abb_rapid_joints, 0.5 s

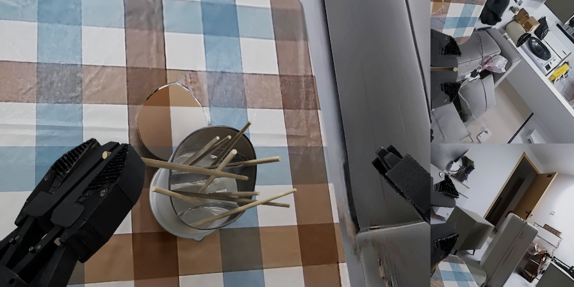R joints 22 -36 20 -111 -77 -1 24, 381 -88 340, 74 67 3, 38 -38 -84, 22. L joints 29 34 -1 -114 72 11 -21, 391 165 324, 79 -61 -12, -32 -56 77, 5. Camera 297 206 709, 25 -31 -92, -8 -95 30
T_ROB_R: MoveAbsJ [21.6,-36.4,20.1,-111.4,-77.2,-0.9,23.6], vmax, fine, tool0;
T_ROB_R: g_MoveTo 21.9;
T_ROB_L: MoveAbsJ [29.4,34.3,-1.4,-114.3,72.0,11.4,-21.4], vmax, fine, tool0;
T_ROB_L: g_MoveTo 4.7;

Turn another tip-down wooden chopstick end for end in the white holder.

T_ROB_R: MoveAbsJ [26.7,-28.6,20.7,-117.0,-85.5,-3.1,14.6], vmax, fine, tool0;
T_ROB_R: g_MoveTo 22.1;
T_ROB_L: MoveAbsJ [22.6,29.3,-4.6,-106.6,80.7,14.0,-29.7], vmax, fine, tool0;
T_ROB_L: g_MoveTo 0.0;
